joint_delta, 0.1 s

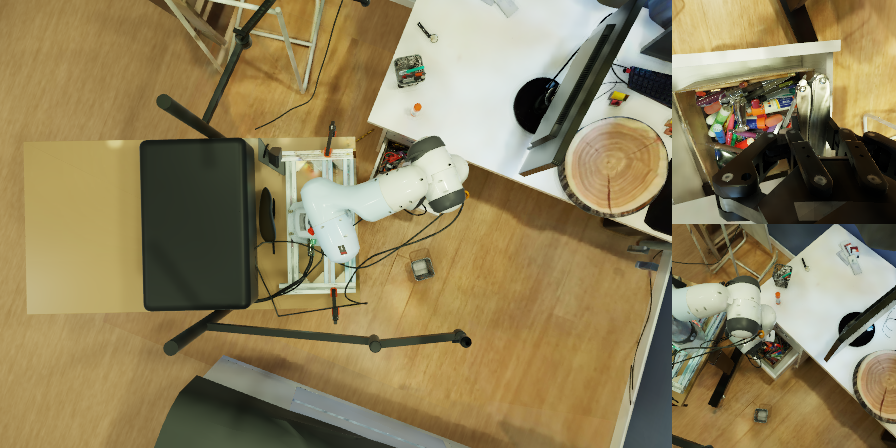R joints 22 66 -3 -132 -49 195 6, 243 186 -176, -20 9 -98, -86 46 21, 32. Camera 49 -12 1982, -2 0 -100, 100 -3 -2

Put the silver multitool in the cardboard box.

R505569502572509505498468
